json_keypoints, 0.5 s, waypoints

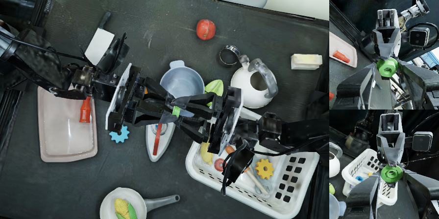R 86 16 237, 1 100 -2, 83 0 56, 31. L 85 21 239, 1 -100 0, -57 -1 82, 34. Camera 171 14 753, -16 -3 -99, -23 97 1
{"right": {"points": [84.8, -104.4, 239.3, 64.5, 15.5, 223.0, 106.9, 15.6, 251.8]}, "left": {"points": [83.9, 141.0, 238.9, 70.0, 20.8, 261.2, 101.0, 21.2, 216.9]}}

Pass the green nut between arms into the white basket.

{"right": {"points": [84.6, -104.3, 238.9, 52.2, 15.4, 213.8, 118.5, 16.0, 259.0]}, "left": {"points": [84.2, 140.4, 239.3, 71.1, 20.2, 260.0, 100.0, 20.6, 218.3]}}
